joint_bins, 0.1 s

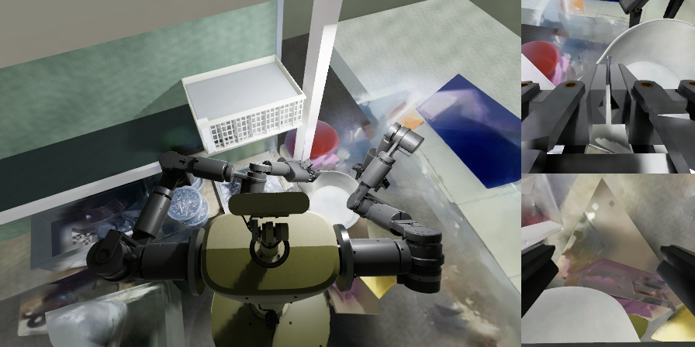R joints -55 95 119 -111 -35 138 -5, 394 -429 280, -6 -2 -100, -69 -73 6, 78. L joints 0 106 3 -88 -55 54 -55, 388 -193 401, 33 -64 -69, -88 -48 2, 3. Camera -185 8 1387, 50 1 -86, -1 -100 -2

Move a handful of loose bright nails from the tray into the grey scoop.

128 128 128 128 128 128 128 255 145 131 132 140 137 115 150 0
